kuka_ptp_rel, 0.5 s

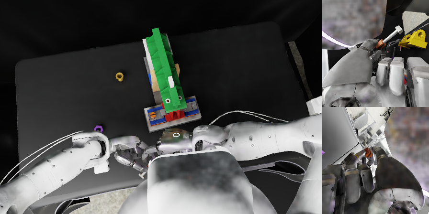R joints 79 -39 -29 111 -80 -22 13, 209 79 195, -50 66 -57, -76 -64 -8, 36, tips -46 -73 197, -42 -119 197, -23 -78 94, -2 -80 88, 17 -86 79. L joints 78 -65 -24 108 -53 23 15, 206 87 193, -78 -58 -23, 57 -50 -66, 19, tips -50 82 188, -50 113 190, -27 82 91, -7 83 86, 12 89 76. Camera 188 52 1101, 23 -3 -97, -13 -99 0

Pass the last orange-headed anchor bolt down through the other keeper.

R: PTP_REL {A1 -0.84, A2 1.27, A3 -0.14, A4 -0.51, A5 -0.53, A6 -0.79, A7 -0.84}
R: GRIP(38.7)
L: GRIP(2.1)
